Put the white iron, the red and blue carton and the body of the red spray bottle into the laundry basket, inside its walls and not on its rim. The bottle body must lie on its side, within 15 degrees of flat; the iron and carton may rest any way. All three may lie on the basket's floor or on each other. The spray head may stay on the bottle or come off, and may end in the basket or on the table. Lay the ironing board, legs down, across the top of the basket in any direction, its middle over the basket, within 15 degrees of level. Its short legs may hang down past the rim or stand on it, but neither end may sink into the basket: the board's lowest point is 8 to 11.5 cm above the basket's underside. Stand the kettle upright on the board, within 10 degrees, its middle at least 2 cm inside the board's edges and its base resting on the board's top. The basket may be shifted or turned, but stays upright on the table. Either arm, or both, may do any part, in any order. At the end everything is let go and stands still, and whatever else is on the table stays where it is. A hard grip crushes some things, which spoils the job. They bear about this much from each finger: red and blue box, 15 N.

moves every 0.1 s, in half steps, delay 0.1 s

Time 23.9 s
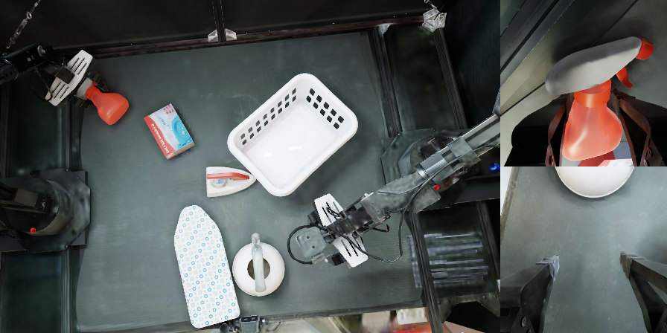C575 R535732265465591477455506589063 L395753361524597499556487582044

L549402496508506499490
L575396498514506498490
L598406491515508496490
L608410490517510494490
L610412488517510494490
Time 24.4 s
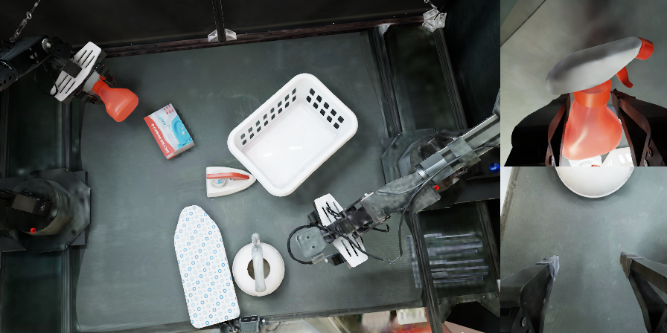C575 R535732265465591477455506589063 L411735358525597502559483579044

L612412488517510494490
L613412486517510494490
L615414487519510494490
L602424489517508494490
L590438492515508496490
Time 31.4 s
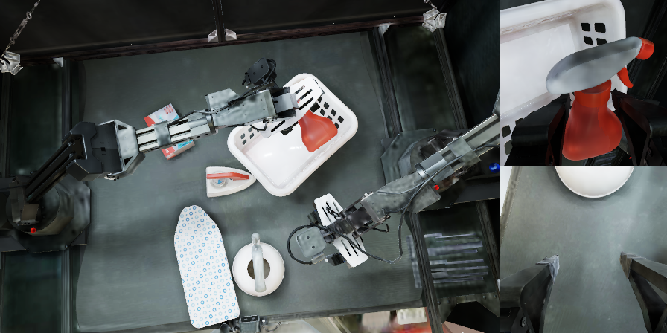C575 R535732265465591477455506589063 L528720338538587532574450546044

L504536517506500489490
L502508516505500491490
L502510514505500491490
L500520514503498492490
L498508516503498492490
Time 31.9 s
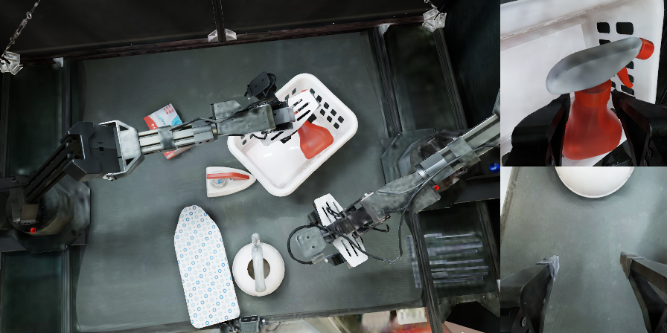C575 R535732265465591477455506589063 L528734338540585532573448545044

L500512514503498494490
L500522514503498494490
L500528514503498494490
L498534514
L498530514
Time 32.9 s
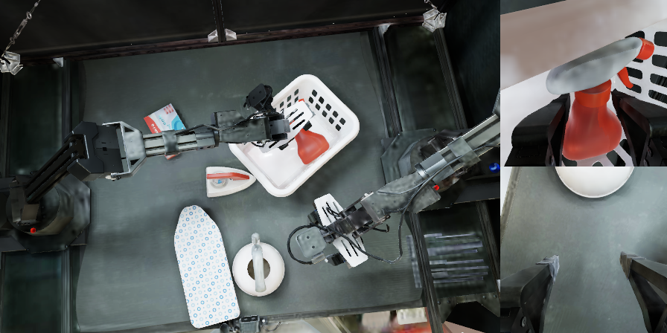C575 R535732265465591477455506589063 L528745339542584533572446545044

L498492512502498498514
L498492512502498498509
L498492512502498498506
L499492510
L499492510
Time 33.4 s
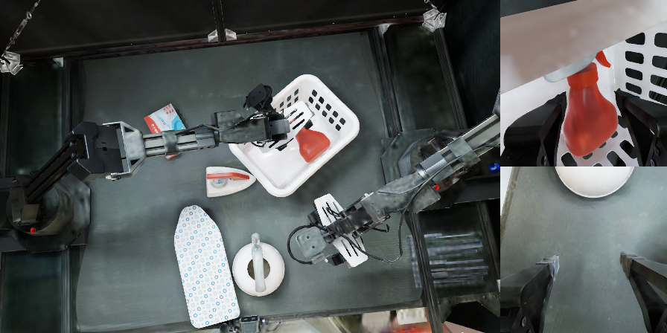C575 R535732265465591477455506589063 L528746339542584534571446545052

L501490510
L484460500
L467430490
L464388485
L470358484503500494500
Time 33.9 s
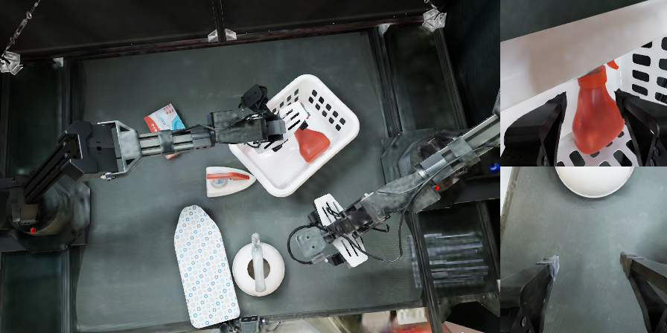C575 R535732265465591477455506589063 L523741338540585534572448546052

L483348488503504494500
L493342491504510497500
L499334496510522497500
L499332496515530496500
L497338496519536496500
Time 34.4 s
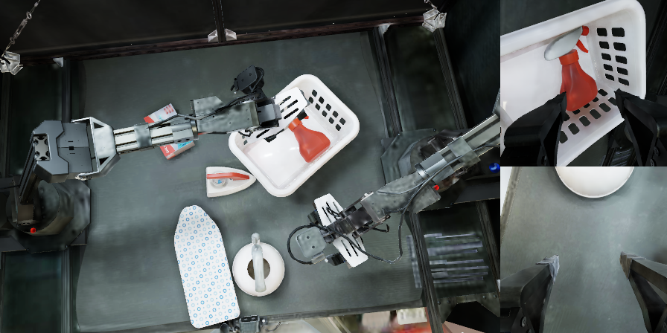C575 R535732265465591477455506589063 L521715335541585532579449534052

L494342497519538496500
L488352496518538498500
L482354496518538498500
L473364490519538496500
L463376489519538496500
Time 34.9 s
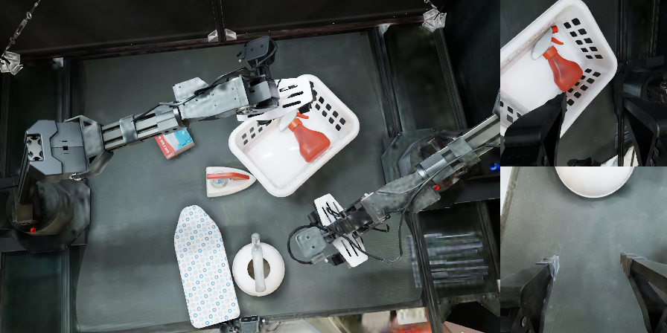C575 R535732265465591477455506589063 L519692332547584528587451500052

L454390484519538496500
L444404481518538498500
L433422473518538498500
L428442466518536500500
L449454477512524498500
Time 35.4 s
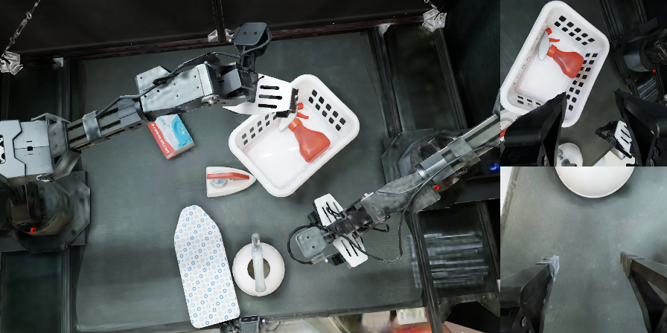C575 R535732265465591477455506589063 L508678326553582523583456467052

L447466473512524498500
L440478462514528500500
L445476460512526500500
L445490459512528500500
L439502458516534502500
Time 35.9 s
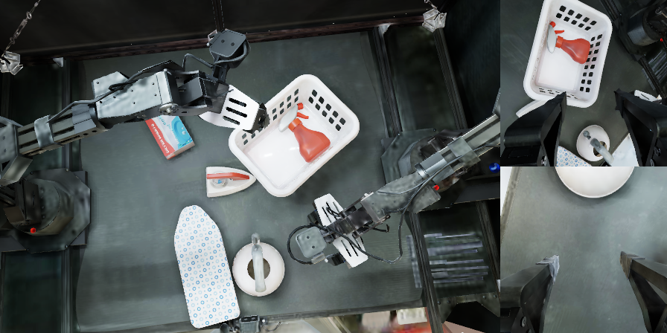C575 R535732265465591477455506589063 L497677319554582520576462448052

L454498470512526500500
L459508472512526500500
L455526472514532502500
L456544470518540502500
L459554471518540502500
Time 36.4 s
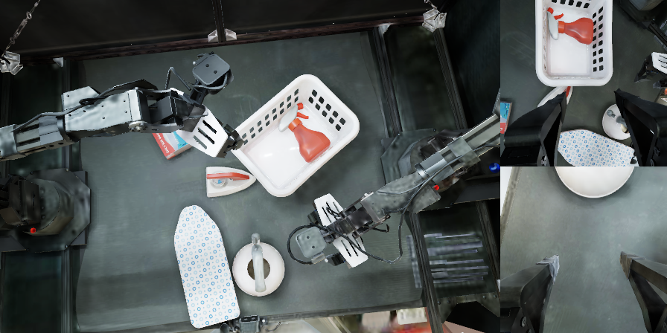C575 R535732265465591477455506589063 L486683313556582515562471427052

L478534481510526499500
L484540486510524499500
L485554488512528502500
L489546491510524501500
L493550493510524499500
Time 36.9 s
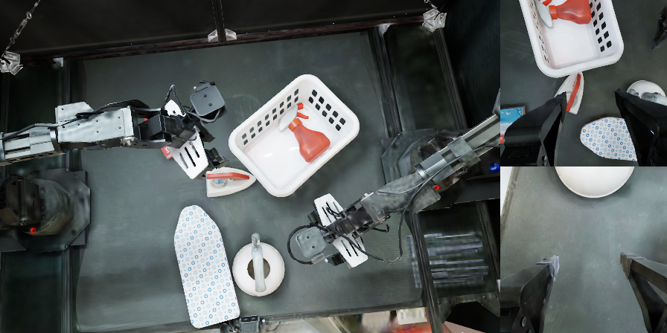C575 R535732265465591477455506589063 L481696309555583509544481412052

L493558495512526500500
L494556497510524501500
L496562499510524501500
L498566500512524502500
L497568504510522503500
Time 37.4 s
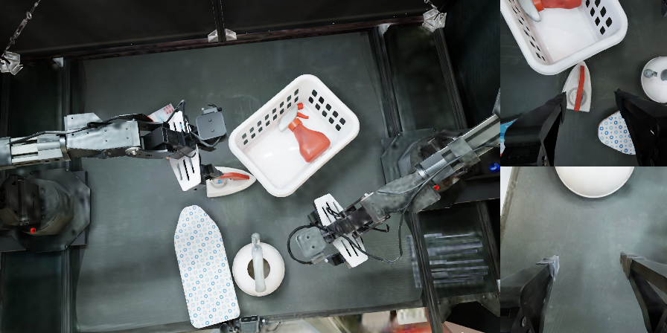C575 R535732265465591477455506589063 L480709307556583505524490404052

L499548504506512503500
L499542504504510503500
L499540506504510503500
L499540506504510503500
L501536510504506503500
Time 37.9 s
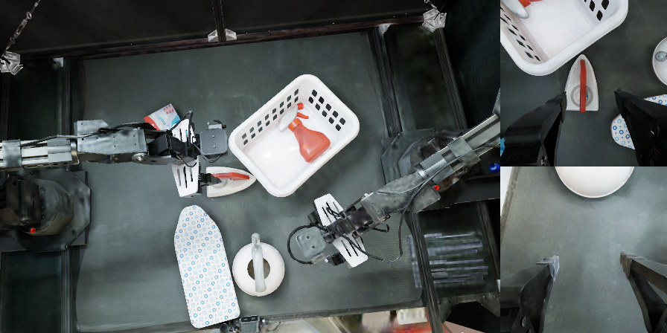C575 R535732265465591477455506589063 L479717306555584503513495401052

L501530508504504503500
L501526508502504500500
L501524506502504500500
L499524508502504502500
L499524508502504502500
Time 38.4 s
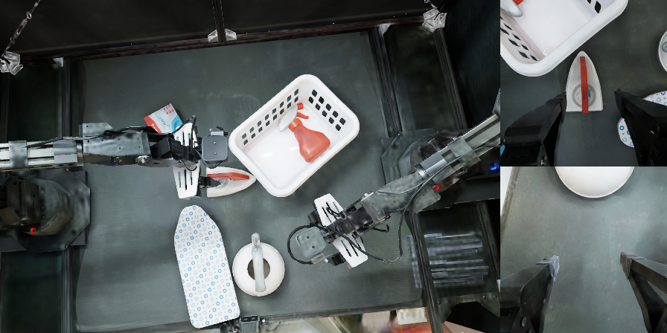C575 R535732265465591477455506589063 L479722306554584502507498400052

L501520508
L501514508
L501510508
L501506508
L503508508
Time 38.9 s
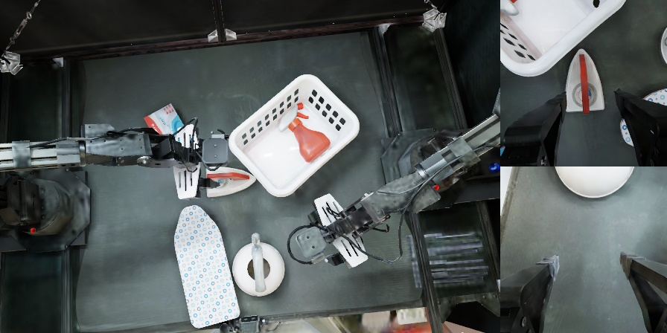C575 R535732265465591477455506589063 L479724306554584502506498400052

L503506508
L503506508
L501508508
L501506508
L501504506
L501502504
L501502504
L499502504
L501500504
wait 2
L508520503
L512542502
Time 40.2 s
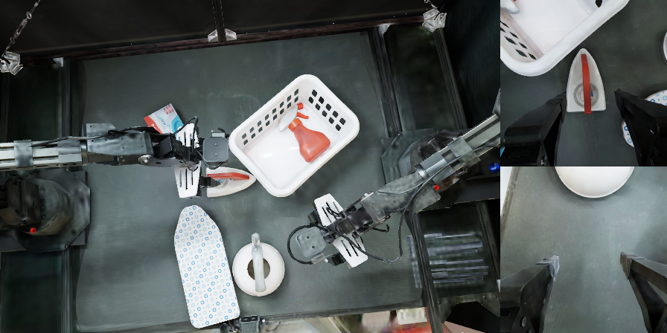C575 R535732265465591477455506589063 L479725307553584502506498400052

L514554502
L514552500
L510536499
L506530499
L506526497
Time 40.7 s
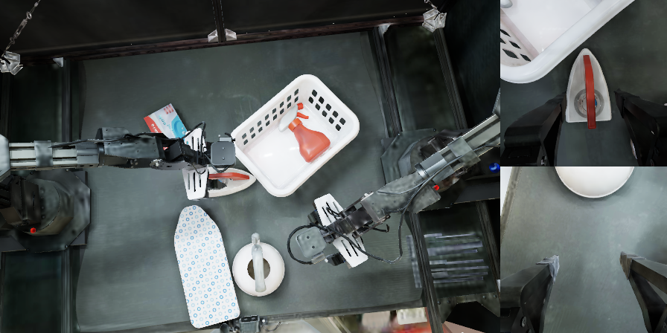C575 R535732265465591477455506589063 L482735307554584502507498400052

L506526497
L504520497
L504518497
L504516497
L503520496
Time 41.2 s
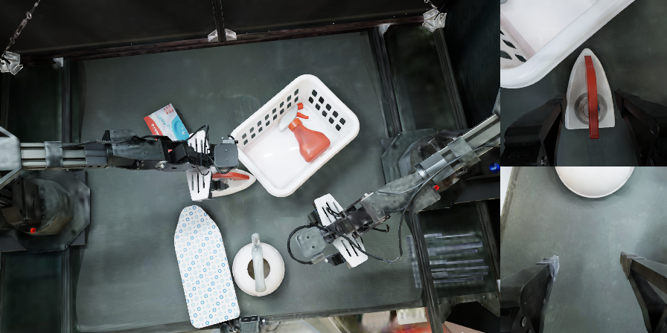C575 R535732265465591477455506589063 L483739308553584502507498400052

L503518496
L503514496
L501508496
L501504496
L499502496
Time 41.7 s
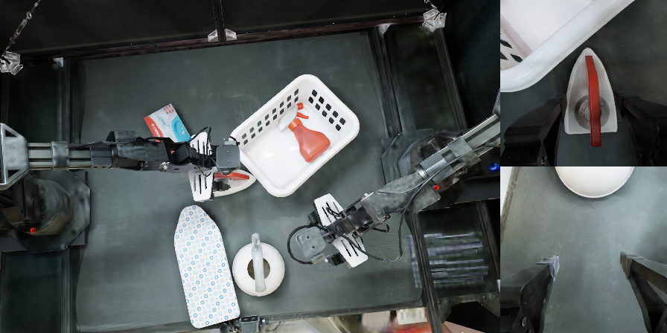C575 R535732265465591477455506589063 L483741308553584502507498400052

L501502496
L501502496
L499502496
L499502496
L501500496
L501500496
L499502496
L499502496
L499502496
L501500496
L501500496
L499502496
L499502496
L501500496
L501500496
L501500496
L501500496
L501500496
L501500496
L501500496
L501500496
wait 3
L500500500502500500460
L500500498500500500460
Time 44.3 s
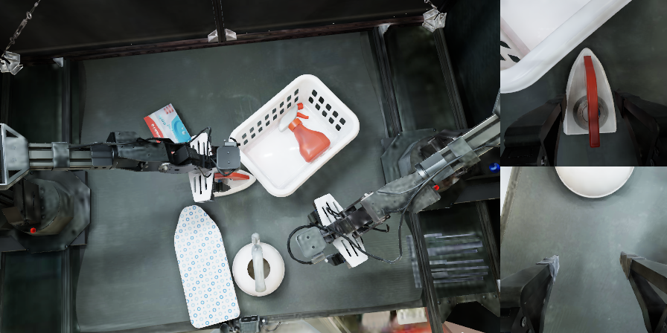C575 R535732265465591477455506589063 L483742307553585502507499400038

L500500500500500500462
L500500500500500500481
L500500500500500500491
L500500502500498500491
L500500500500500500491
hold
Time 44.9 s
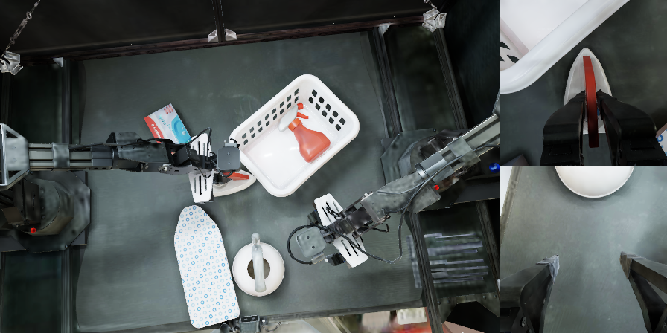C575 R535732265465591477455506589063 L483742307553585502506499400010

hold
L474488499
L450476496
L440450496
L446428497
L466398502501506496491
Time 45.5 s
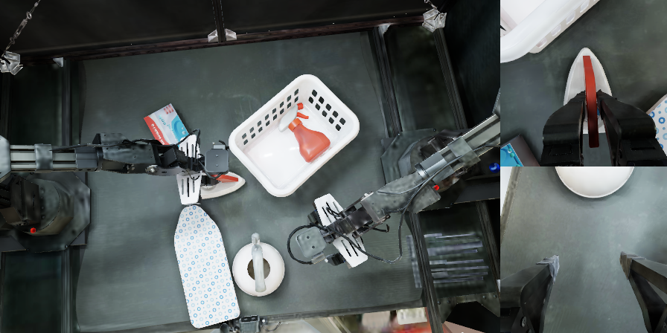C575 R535732265465591477455506589063 L475737305552585501505499400010

L481380506501514496491
L497360510499526494491
L505346509499532494491
L515348512499534494491
L521354513499536494491
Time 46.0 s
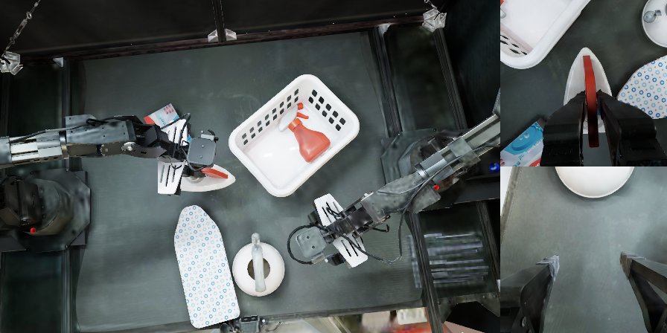C575 R535732265465591477455506589063 L472712304550586490482498402010

L541382524499540494491
L560414532497540496491
L573458540496534497491
L577482540496528497491
L577496540498526498491
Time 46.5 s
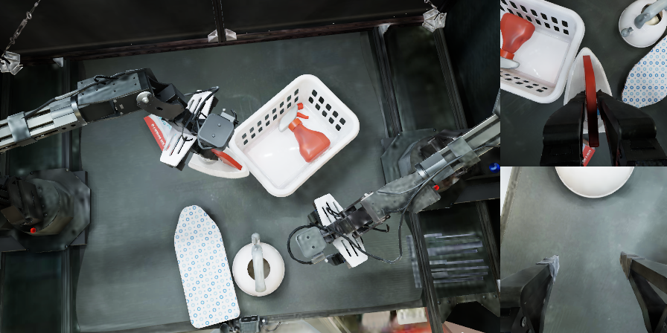C575 R535732265465591477455506589063 L485698309545585474453498412010

L551494529498516498491
L551494529499514496491
L560498534499518496491
L569502539499520496491
L552498533499514496491
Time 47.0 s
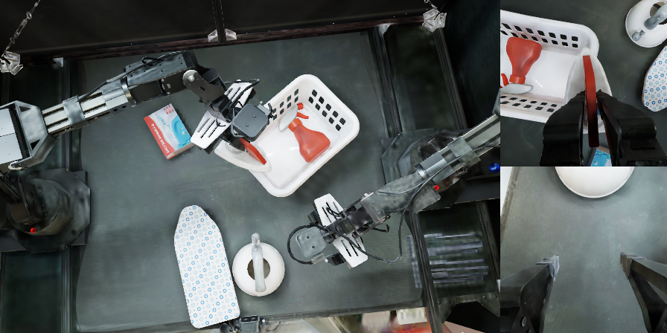C575 R535732265465591477455506589063 L498702315540586467439497421010

L545494528499512494491
L541490526499510494491
L537488525499510496491
L531486522499508494491
L523482521499506494491
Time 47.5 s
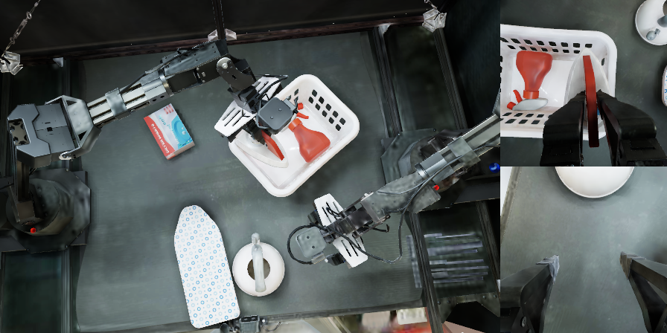C575 R535732265465591477455506589063 L506705319536585462432497427010

L520482517499504494491
L516480516499504494491
L514480516499504494491
L514478516501504494491
L514478516501504494491
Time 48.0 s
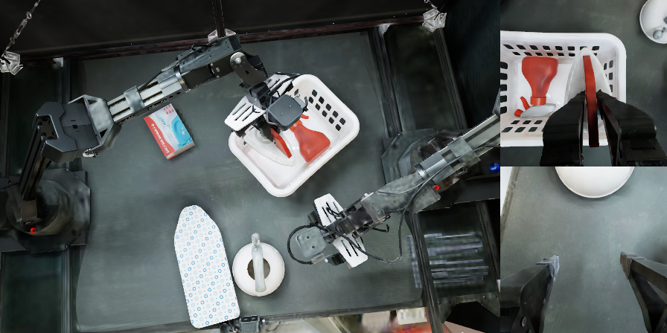C575 R535732265465591477455506589063 L511706321534585460428497430010

L508478513
L503476508
L499474508
L499476508
L499474508
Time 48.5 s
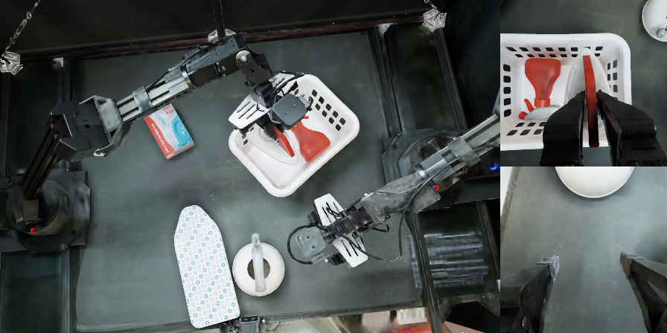C575 R535732265465591477455506589063 L512707321534585460427497431010

L499474508
L499474508
L499474508
L499474510
L499476508
L497482506
L498486502
L498488500
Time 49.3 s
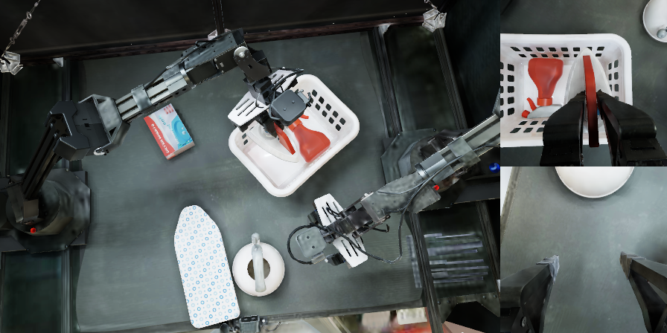C575 R535732265465591477455506589063 L512705322535585460428498431010

L498486500
L498486500
L498486500
L498486500
L498486500
L498486500
L498486500
L498486500
L498488500
L498488502
L498488502
L498490502
L498488500
L498488500
L500516502
L499542504
L499562504
L497566504
L498536502
L498536502
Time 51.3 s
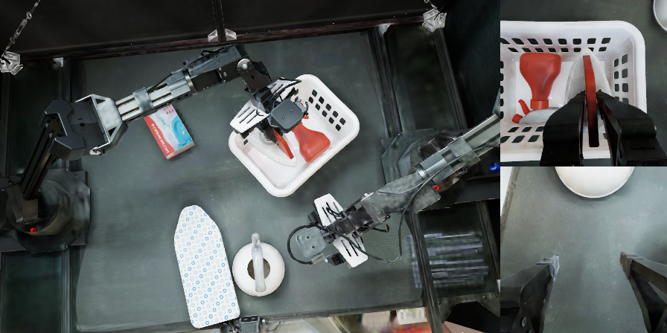C575 R535732265465591477455506589063 L512720323535585460428497431010

L498546502
L498556500
L498554500
L496548499
L498542500
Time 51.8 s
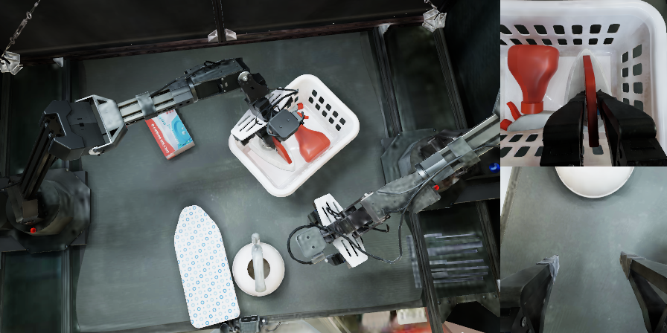C575 R535732265465591477455506589063 L512731323536584461428499431010

L496542499
L496540497
L496532499
L496524499
L494520497
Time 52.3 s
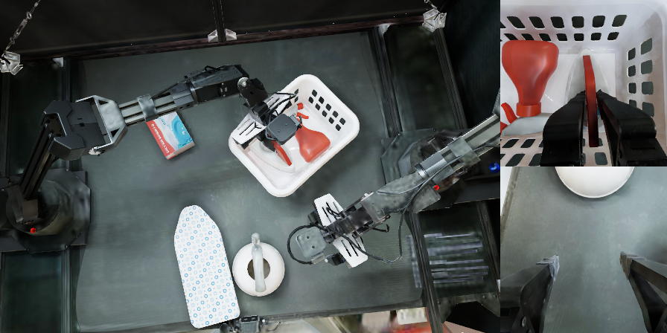C575 R535732265465591477455506589063 L512735323538584461428500431010

L494520497
L494518497497502504525
L494518497497502504525
L496518499497502504518
L496518501
